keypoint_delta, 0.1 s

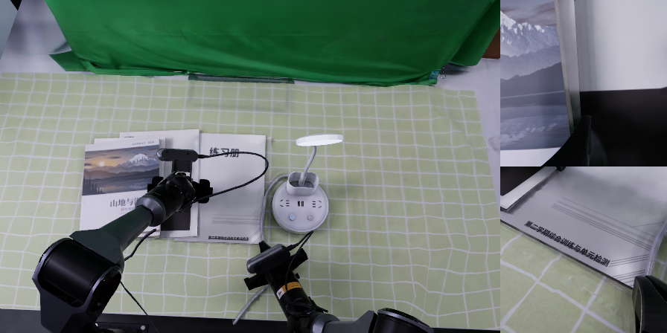R 38 925 178, -34 54 77, 89 -8 45, 0. L -160 927 320, -12 93 34, 99 13 -1, 79. Camera 949, 1 93 38, 100 -1 0

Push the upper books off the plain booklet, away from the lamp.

L470504499490508486483496486
